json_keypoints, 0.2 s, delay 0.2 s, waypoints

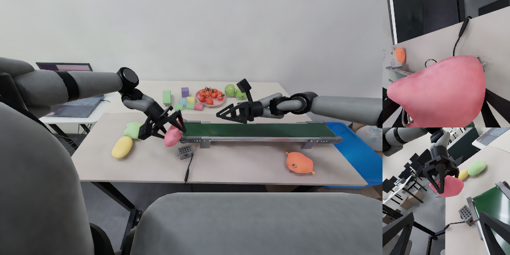R 433 -52 197, -10 98 -15, 79 -1 -61, 89. L 396 115 138, -29 -63 -72, 11 73 -68, 83. Base. Camera 64 59 515, 70 0 -72, 0 -100 0
{"right": {"points": [445.3, -170.6, 214.9, 390.1, -52.0, 230.5, 476.0, -52.9, 164.1]}, "left": {"points": [430.2, 190.8, 224.6, 401.2, 152.5, 103.1, 389.9, 77.6, 173.3]}, "base": [0.0, 0.0, 0.000]}

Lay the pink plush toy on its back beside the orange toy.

{"right": {"points": [447.2, -159.1, 216.3, 394.3, -39.8, 235.9, 479.8, -41.2, 166.8]}, "left": {"points": [427.7, 182.1, 202.6, 384.8, 104.8, 108.2, 406.3, 55.3, 188.2]}, "base": [-0.4, 0.0, 0.001]}
